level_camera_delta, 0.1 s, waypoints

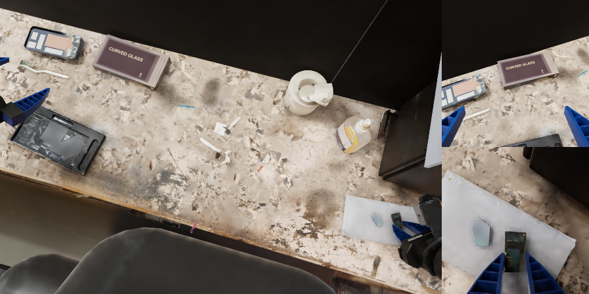R 400 875 37, -14 90 42, 94 0 33, 20. L -372 673 304, 50 58 64, 80 -2 -60, 102. Camera 905, 0 97 25, 100 0 0

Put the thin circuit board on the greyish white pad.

R501501500499500501510
